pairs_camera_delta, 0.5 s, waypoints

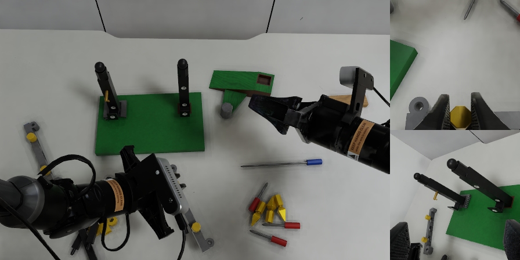R 116 -40 573, -77 -37 52, 55 2 83, 69. L -35 96 655, 65 -4 76, 45 83 -34, 15. Camera 700, 0 -47 -89

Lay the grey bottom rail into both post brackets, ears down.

R: grip=+1 | L: position x=-5 y=-47 z=-20 rotation rx=+21.5 ry=-8.2 rz=+27.3 grip=-15
